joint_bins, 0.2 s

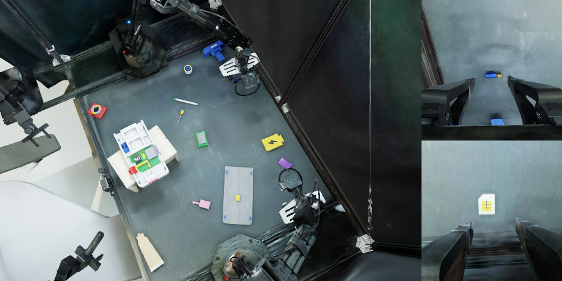R joints -75 -8 45 13 50 -81, 249 -365 54, 2 16 -99, 100 -1 1, 39. L joints 47 21 6 1 61 48, 316 178 52, 2 -2 -100, -100 5 -2, 48. Camera -40 -298 1037, 13 27 -95, 90 -44 0

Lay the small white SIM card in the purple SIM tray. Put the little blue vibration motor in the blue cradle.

127 133 133 132 118 124 165 129 132 129 127 123 136 209
